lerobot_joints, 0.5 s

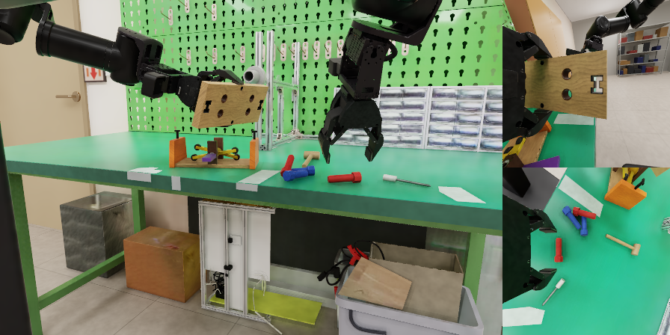R joints -33 -68 54 -107 -78 55 -14, 426 -326 56, 37 14 -92, 45 -89 4, 80. L joints -51 35 -78 -82 -46 -35 2, 435 -70 161, 9 -94 -33, 6 34 -94, 96. Camera -280 -426 172, 90 40 -19, 41 -91 0
{"right_j1.pos": -32.7, "right_j2.pos": -68.1, "right_j3.pos": 53.6, "right_j4.pos": -107.1, "right_j5.pos": -78.0, "right_j6.pos": 55.0, "right_j7.pos": -14.5, "right_grip.pos": 74, "left_j1.pos": -51.3, "left_j2.pos": 35.5, "left_j3.pos": -77.9, "left_j4.pos": -82.2, "left_j5.pos": -45.7, "left_j6.pos": -35.1, "left_j7.pos": 1.7, "left_grip.pos": 89}

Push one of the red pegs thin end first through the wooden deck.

{"right_j1.pos": -37.9, "right_j2.pos": -69.6, "right_j3.pos": 60.4, "right_j4.pos": -106.5, "right_j5.pos": -53.2, "right_j6.pos": 51.7, "right_j7.pos": 14.2, "right_grip.pos": 37, "left_j1.pos": -51.3, "left_j2.pos": 35.5, "left_j3.pos": -77.9, "left_j4.pos": -82.2, "left_j5.pos": -45.7, "left_j6.pos": -35.1, "left_j7.pos": 1.7, "left_grip.pos": 50}
